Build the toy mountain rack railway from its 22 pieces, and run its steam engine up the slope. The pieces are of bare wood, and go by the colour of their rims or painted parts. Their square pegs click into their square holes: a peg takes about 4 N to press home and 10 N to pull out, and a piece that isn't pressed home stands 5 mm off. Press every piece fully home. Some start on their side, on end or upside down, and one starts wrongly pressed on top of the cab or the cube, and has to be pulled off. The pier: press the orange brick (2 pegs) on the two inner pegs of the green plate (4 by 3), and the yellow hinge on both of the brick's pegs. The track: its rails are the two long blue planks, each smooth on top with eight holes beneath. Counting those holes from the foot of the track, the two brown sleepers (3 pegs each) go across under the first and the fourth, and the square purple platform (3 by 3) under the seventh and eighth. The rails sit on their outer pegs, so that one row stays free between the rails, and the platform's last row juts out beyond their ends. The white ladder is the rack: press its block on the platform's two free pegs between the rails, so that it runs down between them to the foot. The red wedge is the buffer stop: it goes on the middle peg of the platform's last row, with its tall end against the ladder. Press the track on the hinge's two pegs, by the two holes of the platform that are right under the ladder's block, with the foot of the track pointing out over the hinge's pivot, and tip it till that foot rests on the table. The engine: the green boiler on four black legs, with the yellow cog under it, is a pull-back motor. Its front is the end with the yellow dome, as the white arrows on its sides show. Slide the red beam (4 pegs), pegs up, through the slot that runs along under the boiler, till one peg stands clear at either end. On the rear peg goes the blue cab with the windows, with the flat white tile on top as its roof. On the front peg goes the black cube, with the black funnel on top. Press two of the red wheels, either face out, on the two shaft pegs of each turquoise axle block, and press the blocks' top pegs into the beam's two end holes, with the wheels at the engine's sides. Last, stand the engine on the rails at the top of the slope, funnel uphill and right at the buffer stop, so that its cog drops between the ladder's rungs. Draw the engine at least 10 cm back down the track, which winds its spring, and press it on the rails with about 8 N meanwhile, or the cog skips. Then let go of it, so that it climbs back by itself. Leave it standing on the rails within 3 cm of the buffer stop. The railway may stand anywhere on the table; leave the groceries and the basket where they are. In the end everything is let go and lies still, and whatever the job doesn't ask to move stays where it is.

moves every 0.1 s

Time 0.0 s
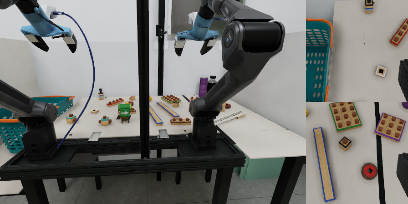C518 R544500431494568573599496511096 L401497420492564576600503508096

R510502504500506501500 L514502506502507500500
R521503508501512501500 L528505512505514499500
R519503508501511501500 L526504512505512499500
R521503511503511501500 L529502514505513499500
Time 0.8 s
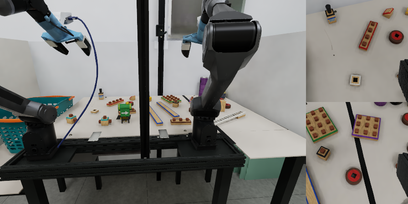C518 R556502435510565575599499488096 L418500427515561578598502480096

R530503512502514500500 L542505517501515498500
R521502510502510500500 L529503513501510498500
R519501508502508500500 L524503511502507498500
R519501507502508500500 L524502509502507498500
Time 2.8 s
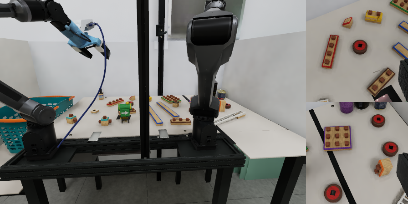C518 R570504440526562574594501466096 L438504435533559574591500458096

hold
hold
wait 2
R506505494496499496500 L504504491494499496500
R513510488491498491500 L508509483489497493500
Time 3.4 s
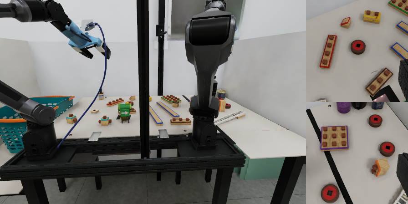C518 R572504439528562573594498466096 L439505434535560572591498458096

R520516481487499490500 L513516472484497491500
R524521476484500491500 L514519465482498491500
R518519479486500494500 L508515472486498494500
R514518481487499496500 L506515473487498496500
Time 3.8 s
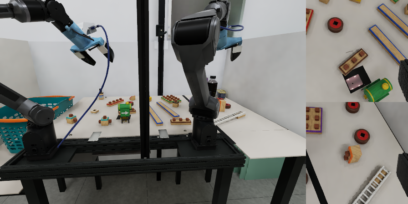C518 R579508434536568564593483466096 L445509426540567563590483461096

R512517482488500497500 L505514475488499497500
R512516483489500498500 L504513476489499498500
R509515485490500499500 L502511479491499499500
R505511489493500500500 L500507485494499499500
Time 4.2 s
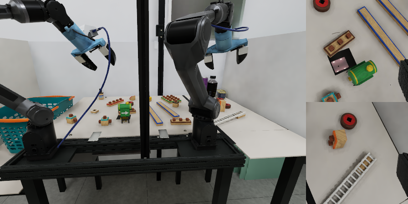C518 R585512428540573556591475467096 L448514418543573553589474463096

R502509491493499500500 L498506488494498500500
R502508492493498500500 L498505490494497501500
R503508491493498500500 L498505489493497500500
R503507492494498500500 L498505491494497500500
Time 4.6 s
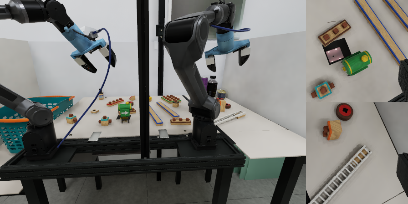C518 R587514426540576551591472470096 L449516415543576550590471467096

R503506492494498500500 L498504492494497501500
R502506493494497501500 L499503492494497501500
R501505494495497501500 L499503493495497500500
R498503496497498501500 L497501496497498501500
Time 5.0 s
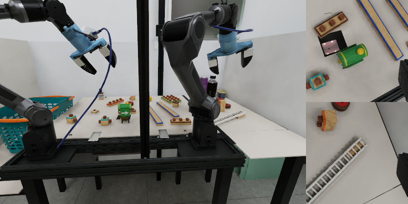C518 R589516424540578548591470473096 L450516412543577547590468470096

R497500499 L496500499
R496500499 L496500499
R496499499 L496500500
R496499499 L496499500
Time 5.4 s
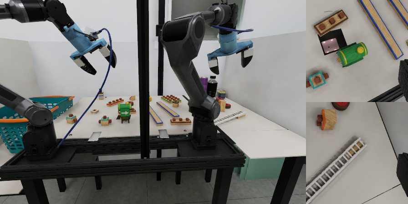C518 R589517424540579547591469474096 L450516412543578546590468470096

R496500499 L496499500
R497499500 L496499500
R498498501 L497500501
R498498501 L499500501
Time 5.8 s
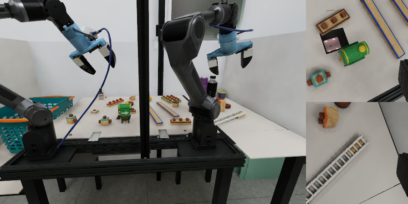C518 R588517423539579547592470474096 L449516412542578546590469471096

R499498501
hold
hold
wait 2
R488509501500498502500 L486506502503500504500
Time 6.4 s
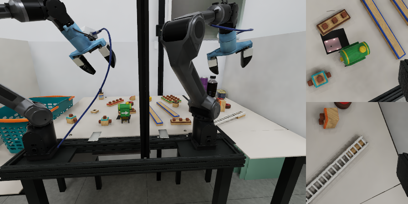C518 R588517424539579547592470474096 L449516412541579546591469471096

R476519503501497505500 L473513504505501508500
R478520502500497505500 L474515504504502508500
R478522500500497504500 L470515503504500508500
R477522500500495503500 L467516502504498508500
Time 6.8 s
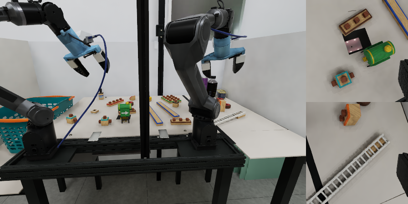C518 R580523425531582549595477479096 L439521414533580550594479471096

R479520500499495503500 L471516500503498507500
R480520500499495503500 L470516500503497507500
R481520500500496503500 L470516500502497507500
R482519499500496502500 L472514501502497507500
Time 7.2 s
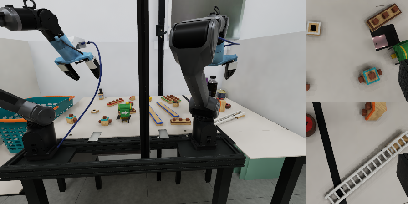C518 R572529425523584549597482485096 L428526415523582553596489476096

R488514500 L481510500502498504500
R495508500 L486509499501499504500
R501504500 L488508499501500504500
R503502500 L489507500501500504500
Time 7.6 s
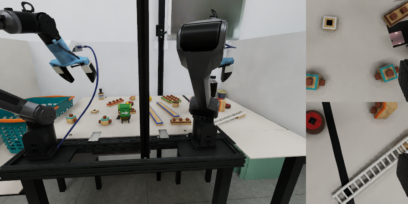C518 R569531425521584550598483486096 L423529415518583553597493478096

R503502500 L489506500502500503500
R503502499 L491505500502501503500
R502502499 L492504500502501503500
R502502499 L494503500
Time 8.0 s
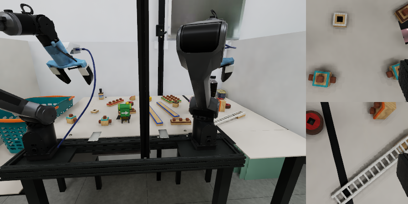C518 R569531425522583551597483486096 L419531415513584553598498478096

L494503500502500501500
L496503501502501501500
L499502501
hold
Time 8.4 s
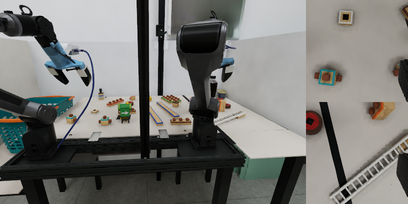C518 R569532425523583551597482486096 L417532415511584553598501479096

L503500501
L503499501
L503499501
L502499500
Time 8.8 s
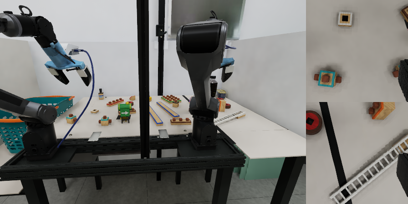C518 R569532425523583551597482486096 L417532415512583554598500478096

hold
hold
hold
hold
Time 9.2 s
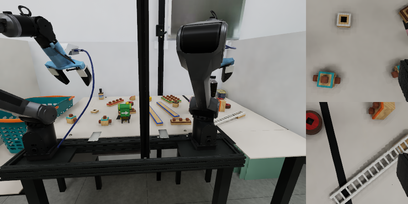C518 R569532425523583551597482486096 L417532415513583554597500478096

L499505514495497501463
L497510528490494502463
L496509533490493502476
L494509538491492502494
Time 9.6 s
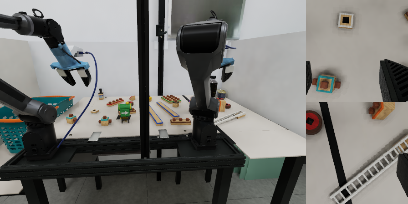C518 R569532425523583551597482486096 L417535422510588547598499482060

L493509540491492503500
L494509540492492503500
L494510541493493503500
L493510542494493502500
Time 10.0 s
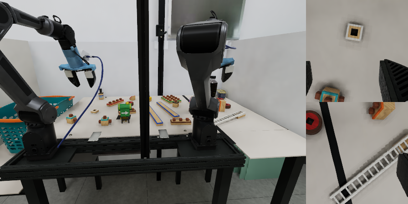C518 R569532425523583551597482486096 L416539433505592539599500489060

L493509540495494502500
L493510541496494502500
L493510542497494502500
L493510540498495502500
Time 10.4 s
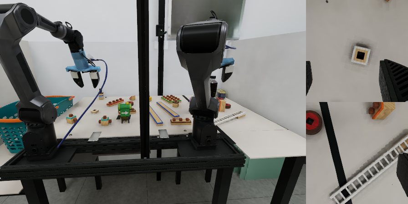C518 R569532425523583551597482486096 L415543448501594533600500496060

L493509541499495501500
L493510542499495501500
L493509540499495501500
L493509541500495502500
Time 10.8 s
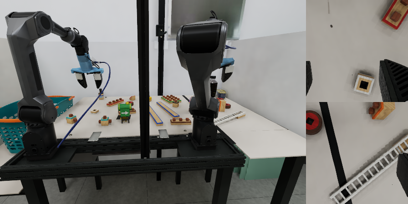C518 R569532425523583551597482486096 L413547461499595532600501500060

L492510541501495502500
L492509540502496501500
L492509541502496501500
L492509542503496501500
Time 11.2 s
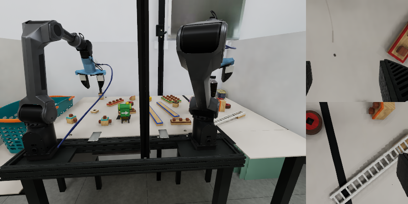C518 R569532425523583551597482486096 L411550475498594533600501504060

L493509540503496501500
L492509541503496501500
L492509542504495501500
L492508540504495501500
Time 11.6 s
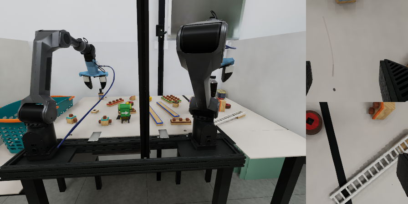C518 R569532425523583551597482486096 L410554488496593536600501508060

L491508540505496501500
L491508540505496501500
L492507538505496501500
L493505527504497501500
